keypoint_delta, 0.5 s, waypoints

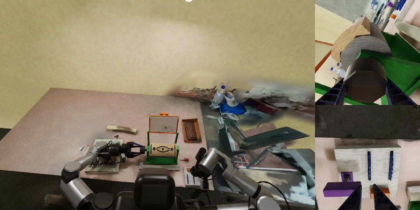R 280 988 330, -1 100 -1, -100 -1 3, 19. L -85 972 497, 100 -1 -1, 0 89 -45, 54. Camera 1077, 2 71 70, 100 -3 0

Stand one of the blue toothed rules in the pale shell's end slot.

R495505497497499500506499500 L500500500500478511500522489
